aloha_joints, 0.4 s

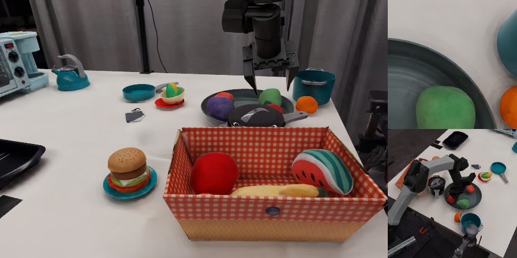R joints -8 139 121 -70 31 67, 449 -117 86, -5 -51 -86, -97 -20 17, 74. Camera 379 531 318, 37 -80 -48, -92 -39 -5
[-0.144, 2.432, 2.104, -1.215, 0.533, 1.174, 1.00]

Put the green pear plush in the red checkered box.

[-0.190, 2.472, 2.112, -1.126, 0.561, 1.117, 1.00]
